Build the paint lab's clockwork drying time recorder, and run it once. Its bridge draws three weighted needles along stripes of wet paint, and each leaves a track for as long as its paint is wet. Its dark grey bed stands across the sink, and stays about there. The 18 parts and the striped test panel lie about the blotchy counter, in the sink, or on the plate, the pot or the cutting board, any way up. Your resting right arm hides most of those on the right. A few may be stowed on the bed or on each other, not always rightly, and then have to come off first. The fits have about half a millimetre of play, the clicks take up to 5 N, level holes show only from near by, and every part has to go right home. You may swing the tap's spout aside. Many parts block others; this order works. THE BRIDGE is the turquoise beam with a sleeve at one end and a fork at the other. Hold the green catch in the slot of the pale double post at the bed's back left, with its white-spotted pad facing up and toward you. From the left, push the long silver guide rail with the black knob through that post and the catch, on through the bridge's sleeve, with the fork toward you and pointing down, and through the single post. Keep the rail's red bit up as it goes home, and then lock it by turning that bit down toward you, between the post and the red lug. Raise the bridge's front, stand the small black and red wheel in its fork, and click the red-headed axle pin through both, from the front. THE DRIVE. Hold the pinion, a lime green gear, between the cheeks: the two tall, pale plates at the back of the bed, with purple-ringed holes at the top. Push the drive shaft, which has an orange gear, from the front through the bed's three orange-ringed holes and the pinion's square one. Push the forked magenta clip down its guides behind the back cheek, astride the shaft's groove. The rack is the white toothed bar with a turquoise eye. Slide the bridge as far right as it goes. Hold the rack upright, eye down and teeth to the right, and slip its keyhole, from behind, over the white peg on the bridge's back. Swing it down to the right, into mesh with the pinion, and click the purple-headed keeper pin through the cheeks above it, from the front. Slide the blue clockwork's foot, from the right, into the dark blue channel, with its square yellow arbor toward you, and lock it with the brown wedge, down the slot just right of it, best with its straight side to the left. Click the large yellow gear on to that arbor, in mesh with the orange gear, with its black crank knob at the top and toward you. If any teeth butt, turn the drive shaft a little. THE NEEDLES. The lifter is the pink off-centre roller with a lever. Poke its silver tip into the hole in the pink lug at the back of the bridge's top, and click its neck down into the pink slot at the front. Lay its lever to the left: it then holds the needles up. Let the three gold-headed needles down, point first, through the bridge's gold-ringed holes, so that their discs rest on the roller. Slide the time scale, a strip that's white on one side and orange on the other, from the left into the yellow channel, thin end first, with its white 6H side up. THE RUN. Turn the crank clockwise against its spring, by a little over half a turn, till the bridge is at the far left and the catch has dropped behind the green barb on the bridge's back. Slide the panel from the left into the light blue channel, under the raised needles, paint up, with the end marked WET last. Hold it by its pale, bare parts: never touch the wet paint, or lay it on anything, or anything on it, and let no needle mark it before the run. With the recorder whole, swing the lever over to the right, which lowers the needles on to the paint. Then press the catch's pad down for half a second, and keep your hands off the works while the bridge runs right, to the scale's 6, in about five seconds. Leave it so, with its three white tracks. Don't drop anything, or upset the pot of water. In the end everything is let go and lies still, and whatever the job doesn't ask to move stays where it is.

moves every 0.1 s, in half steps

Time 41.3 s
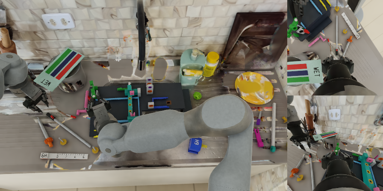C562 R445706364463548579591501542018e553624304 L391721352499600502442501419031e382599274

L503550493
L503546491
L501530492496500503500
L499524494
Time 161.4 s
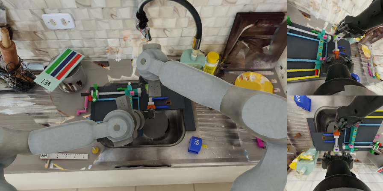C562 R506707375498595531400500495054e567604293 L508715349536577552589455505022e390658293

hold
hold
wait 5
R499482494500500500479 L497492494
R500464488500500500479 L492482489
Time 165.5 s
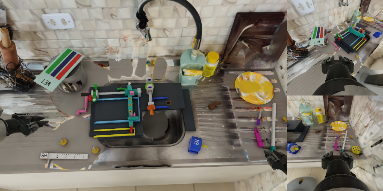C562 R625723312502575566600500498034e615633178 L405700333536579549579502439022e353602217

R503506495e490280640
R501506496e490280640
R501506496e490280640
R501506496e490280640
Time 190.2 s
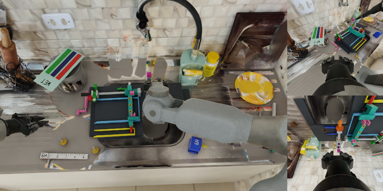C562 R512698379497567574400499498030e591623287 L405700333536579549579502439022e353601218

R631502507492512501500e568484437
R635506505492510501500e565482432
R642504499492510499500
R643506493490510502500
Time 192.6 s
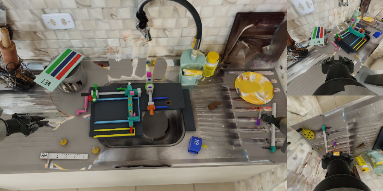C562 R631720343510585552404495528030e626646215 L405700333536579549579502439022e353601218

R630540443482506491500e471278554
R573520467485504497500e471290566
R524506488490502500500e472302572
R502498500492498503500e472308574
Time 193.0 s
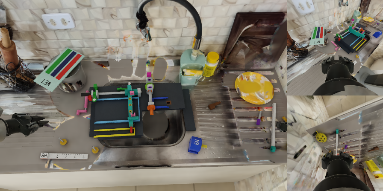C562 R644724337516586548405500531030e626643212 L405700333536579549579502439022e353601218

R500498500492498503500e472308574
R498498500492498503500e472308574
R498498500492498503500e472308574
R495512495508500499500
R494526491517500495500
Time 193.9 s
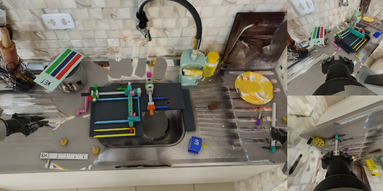C562 R643733336521574564405500531030e625641205 L405700333536579549579502439022e353601218

R497524496e499520494
R504512511
R506512513
R504512511
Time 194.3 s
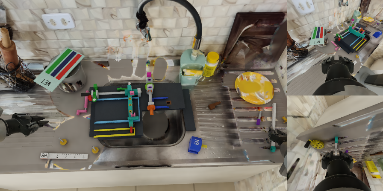C562 R643736337521574564405500531030e625644206 L405700333536579549579502439022e353601218

R503508508502500500500
R503510508e500518500
R505514505e500520502
R504508511
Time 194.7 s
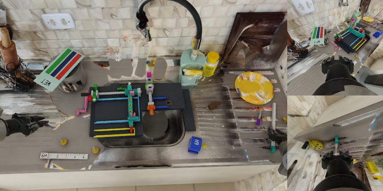C562 R644738339521573565405500531030e626646207 L405700333536579549579502439022e353601218

R503504508
R502504502
R502504498
R502504498
R500504498
R500504498
R500504498
R500504498
R500504498
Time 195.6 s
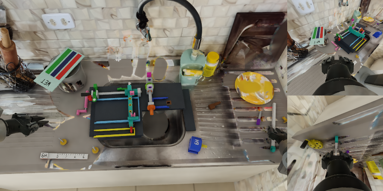C562 R644738340521573565405500531030e626646208 L405700333536579549579502439022e353601218

R500504498500500500470
R500504498500500500470
R501502496498500500481
R502502498498500500492
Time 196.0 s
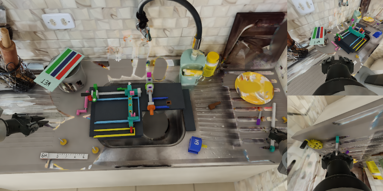C562 R644738340521573565405500531010e626646208 L405700333536579549579502439022e353601218

R502502498500500500491
R502502498500502500491
hold
hold
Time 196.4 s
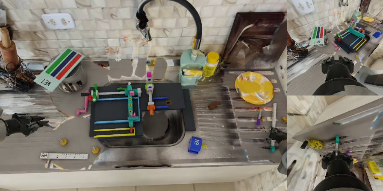C562 R644738340522573565405500532010e626646208 L405700333536579549579502439022e353601218

hold
hold
R498484498 L523492504498496488500
R498468498 L544482507494492479500
R480442503504494501491 L579468512487486462500
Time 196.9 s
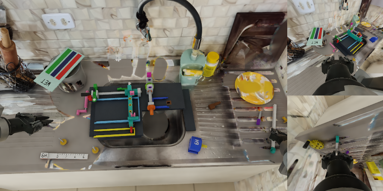C562 R643736338521574564405500531010e625646206 L412697333544576548581490442022e352603219

R461420511508490501491 L607454518484482446500
R418426517513482504491 L617450520484480442500e492524534
R382440521515472505491 L617452520482480442500e499512539
R365450516515468505491 L617454518484482444500
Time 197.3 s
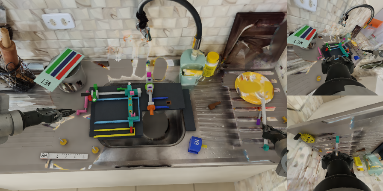C562 R625725339508571570401496516010e624647200 L437686338566558548575449458022e350608226

R367448515515470505491 L620454515484482444500
R365450516516470507491e496514487 L622454511482482442500
R365450516516470507491e497516494 L622456511482484442500
R364452514516470507491 L592470506486488458500
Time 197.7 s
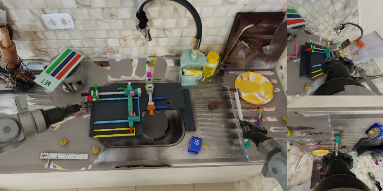C562 R598718341489564576401490494010e624649198 L460675341578534552552418476022e351612236

R364452514515468505491 L565480503491492473500e500526535
R362452514513468506491 L533488500496496487500e492530514
R360452514513468506491 L510496498
R360452512515468505491
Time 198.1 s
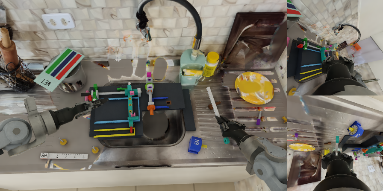C562 R570711343470557576405488471010e625648203 L467673342580529553545413479022e350615240

R362454510515468505491
R362454510513468506491 Le491524495
R362454512514468508491 Le489528494
R360452510516468507491
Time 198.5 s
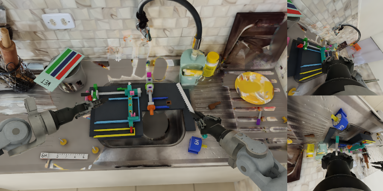C562 R542703344450549572414487450010e626646215 L466673342580528553545413480022e349618239

R364456510513468506491
R361456508513468506491
R364454510515468505491
R366456509513468506491 Le491526495
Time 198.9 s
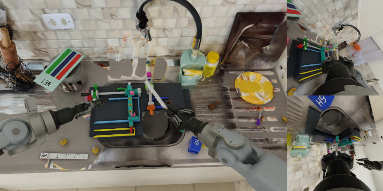C562 R514696345433541562429488431010e625642235 L467673342580529553545413479022e349618239

R366458511513468506491e472456619 Le491528494
R364454512516470507491e461450623
R368456511515470505491
R398466508511476504491
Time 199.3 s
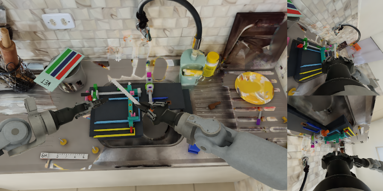C562 R488690346419533549445492417010e618636256 L467673342580528553545413480022e348621238

R429472511509484503491
R467480508505492503491
R487484504 Le495516497
R499488506 Le495514497
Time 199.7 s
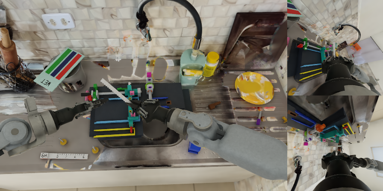C562 R482688347417531545450492414010e615634263 L467673342580528553545413480022e348622238

R497486505
R497486505
R497486505
R498490502
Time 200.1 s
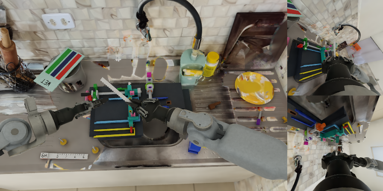C562 R482687347416530546450493414010e615634263 L467673342580528553545413480022e348623238

R498494502
R498496500
hold
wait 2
L509508506
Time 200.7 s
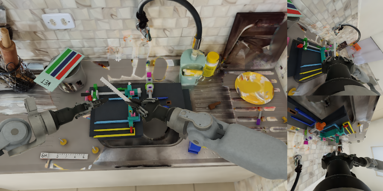C562 R481687347416530546450493414010e615634263 L467674342580528553545413480022e348622239

L520516513
L534522522498502502500
L537524526
L531520527e519506548
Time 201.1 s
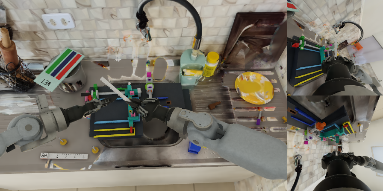C562 R481687347416530546450493414010e615634263 L474678345580530552545413480022e352619248

L517514517e505520526
L515508516
L517506515
L517506513
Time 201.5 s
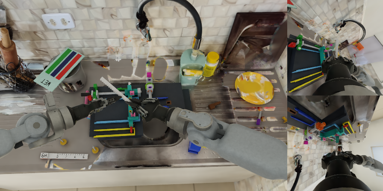C562 R481687347416530546450493414010e615634263 L477680348580530552545413480022e354621253

L513504514e503516516
L512502512e500522510
L508502511
L508502509
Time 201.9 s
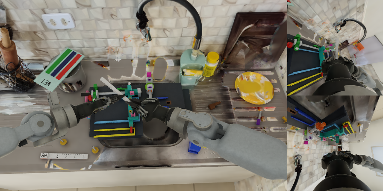C562 R481687347416530546450493414010e615634263 L480681349580530552545413480022e354624256

L510502508
L510502508e500518510
L505500507e497524505
L499500506
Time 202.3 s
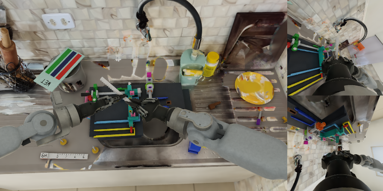C562 R481687347416530546450493414010e615634263 L481682350580530552545413480022e355626257

L499498504
hold
hold
L498500502500500502478
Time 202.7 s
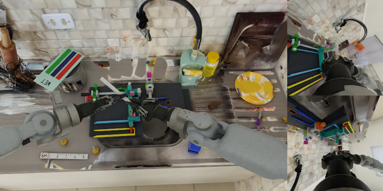C562 R481687347416530546450493414010e615634263 L481682351580530552545413480018e355626257

L498500502500500502478
L500498502500500500486
L500500502500500500486
L500500502500500500486
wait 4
R500500500500500500514
R500500500500500500509
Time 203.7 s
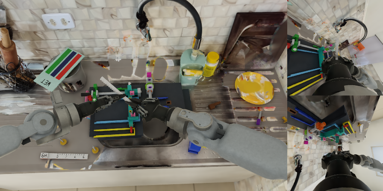C562 R481687347416530546450493414014e615634263 L481682351580530552546413480014e355626258

R500500500500500500507
hold
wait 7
R510498496500500500508
R517494491500500500508
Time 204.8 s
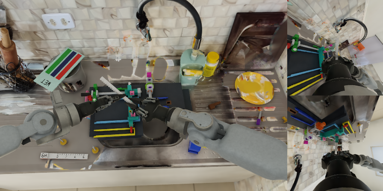C562 R482686347416530546450493413022e616634261 L481682351580530552546413480014e355626257

R537490481500500498505
R552486473 Le493518495
R555470476499496496500 L500494498505506503490e493518495
R547458480499492494500 L498488498509510506490
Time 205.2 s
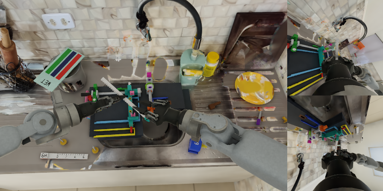C562 R491682341416533542453494412025e620634252 L482682350581531550546415477014e354627257

R526420499500478486500 L496472503520520513490
R509392515500466478500 L498462502530530519490
R502368534503464473500 L497452507537536524490
R500372535501462471500e441394567 L497448507539540528490
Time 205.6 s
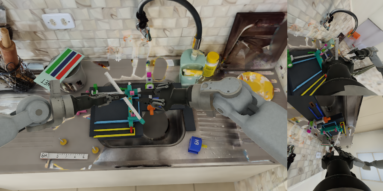C562 R492663340414548518477497403025e616623256 L482675348587534536549430447014e356623258

R499372539501462473500e421382571 L495444509541542527490
R501378540501464471500 L495442509541542527490
R502408536502476479500 L494448509541540527490
R502432532502486487500 L495452509541542527490
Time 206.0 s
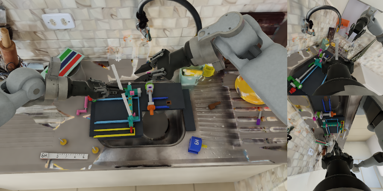C562 R492642345421562498501499400025e601605268 L482665346588544517536460416014e362616263

R503470518499494494500 L497466509542542529490
R500488512 L496474513543540527490
R503500504 L498482511537536524490
L497490509532532521490e540462519
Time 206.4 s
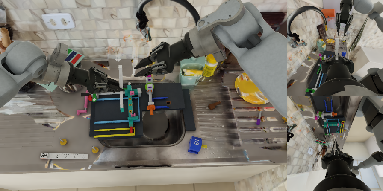C562 R492639346422563497503499400025e597602270 L482662345582557505513491401014e370608268

L497492509523522514490e528472511
Re495490497 L495496509514512510490
Re495490497 L497498509507506505490
L501498506
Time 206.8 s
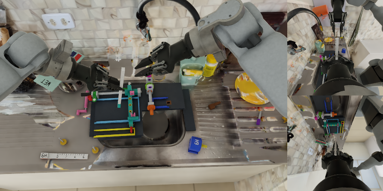C562 R492639346422563497503498400025e597601270 L482661346579562503504500400014e374604270

L499500506
L499500504
L499500504
L499500504
L499500504
L499498504
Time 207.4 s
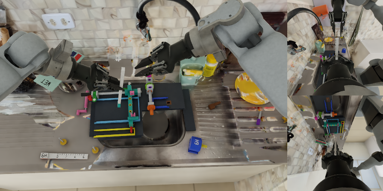C562 R492639346422563497503498400025e597601270 L482662346578562503504500400014e374604270

hold
hold
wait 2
R490510502
R480520503
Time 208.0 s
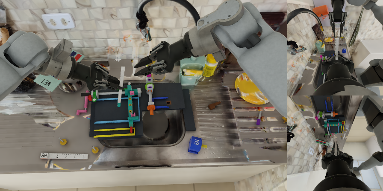C562 R491640347422563498502499400025e597601270 L482661346578562503504501400014e374604270

R467536500500500502500
R463538498
R467534496498498502500
R477520498
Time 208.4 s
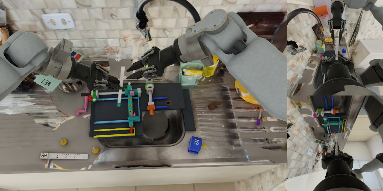C562 R485646348421562498502500400025e595603273 L482661347578562503504501400014e374604270

R481516497
R481514497
R481516495
R485514495
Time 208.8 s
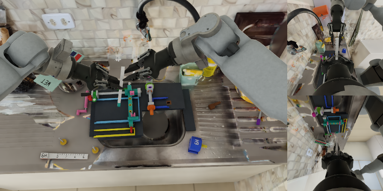C562 R482649348421562498502500400025e594603274 L482661347578562503504501400014e374604270

R487510494
R487508494
R485510497
R485510497
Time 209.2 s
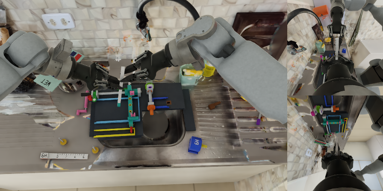C562 R480650348421562498502500400025e594604275 L482661347578562503504501400014e374604270

R489508496
R495502495
R497502496e499494496
R497500496
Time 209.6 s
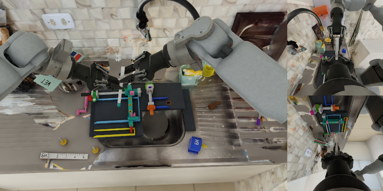C562 R479651348421561498502499400025e593603276 L482661347578562503504501400014e374604270

hold
R500502498500500500475
R500502498500500500475
R500500500500500500485
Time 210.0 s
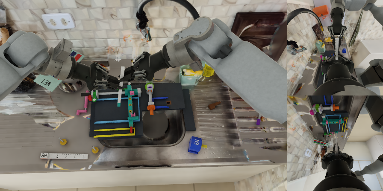C562 R478651348421562498502499400014e593603276 L482661347578562504504501400014e374604270

R502500500500500500487
R502500500500500500487
R502500500500500500487
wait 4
L500500500500500500514
L500500500500500500508
L500500500500498500506
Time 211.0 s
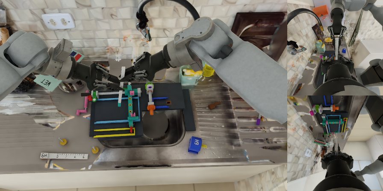C562 R479651348421562498502499400014e593603275 L482661347578562504504501400022e374604270

hold
hold
hold
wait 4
L492494499
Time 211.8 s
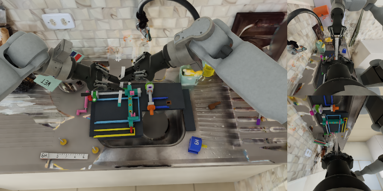C562 R479651348421562498502499400014e593603275 L482661346578562504505501400022e373604269

L482488499
L461472499
L443458502
R500502512500510500490 L427474501500490502500
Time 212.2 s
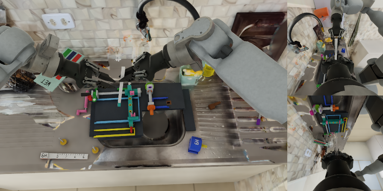C562 R479651348421562499501499400014e593603275 L473655346578562505506500400022e369604265

R500504522500522498490 L416502496499482504500
R505506538497542496490 L405544482495472507500
R507508552495558497490 L402568475495466509500
R507512554495564495490 L400580465494464511500
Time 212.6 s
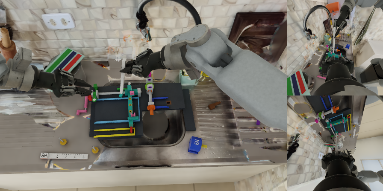C562 R480652359427564525465498406014e595601272 L452664344572566521529499404022e357610250

R503512554495566495490e476450482 L404578464494464509500
R502510557497566494490e449430489 L407576466494464509500
R506516560498566488490 L403578468494464509500
R508518559496566490490 L405576468494464509500
